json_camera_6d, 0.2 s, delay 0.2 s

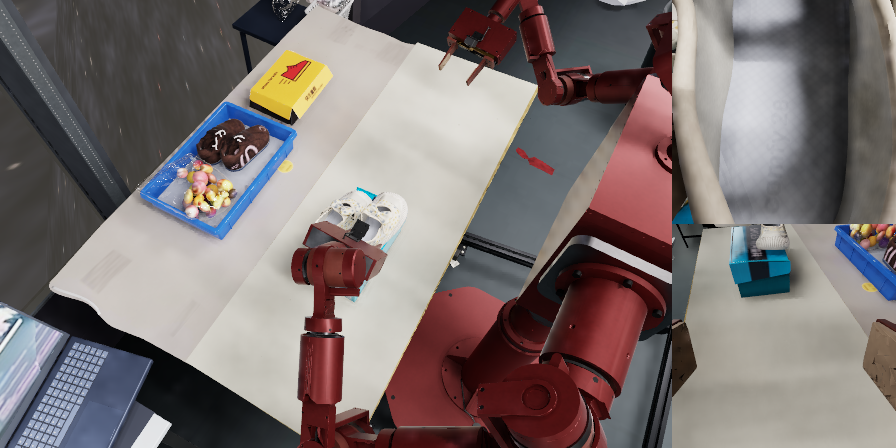R 295 -373 1203, -59 81 6, -74 -57 36, 74. L 57 37 1021, 38 -10 92, 84 46 -29, 57. Camera 1062, -1 -53 -85
{"right": {"position": [0.295, -0.373, 1.203], "rotation": [-0.326, -0.167, -0.930, -0.740, -0.568, 0.361], "gripper": 0.074}, "left": {"position": [0.057, 0.037, 1.021], "rotation": [0.395, -0.882, -0.258, 0.839, 0.460, -0.292], "gripper": 0.057}}

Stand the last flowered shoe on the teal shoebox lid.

{"right": {"position": [0.295, -0.373, 1.203], "rotation": [-0.328, -0.166, -0.930, -0.739, -0.567, 0.362], "gripper": 0.074}, "left": {"position": [0.053, 0.064, 1.065], "rotation": [0.393, -0.886, -0.248, 0.840, 0.455, -0.296], "gripper": 0.017}}
